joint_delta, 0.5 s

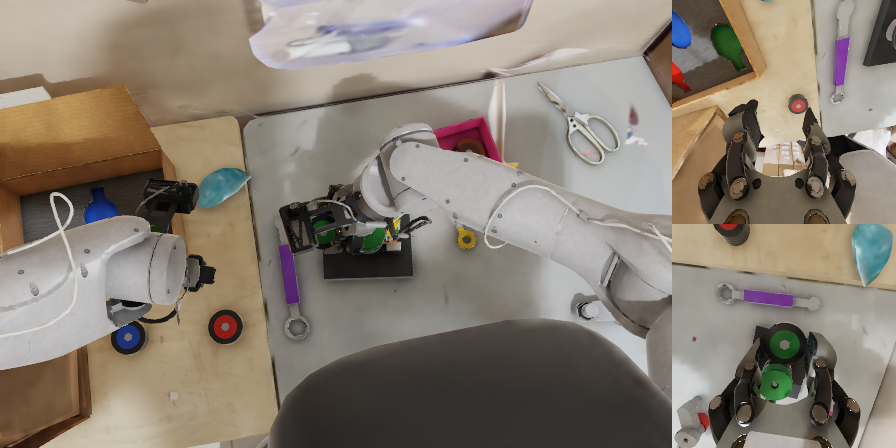R joints -23 -68 3 -70 -43 -43 35, 410 18 88, -7 52 -85, 99 13 0, 57. L joints -22 -47 49 -108 -32 32 -29, 369 223 148, 13 -4 -99, -26 -97 0, 55. Camera 183 36 1088, 23 -4 -97, -16 -99 0

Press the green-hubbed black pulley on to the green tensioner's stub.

R510496481509501502482466 L500500500500500500500501
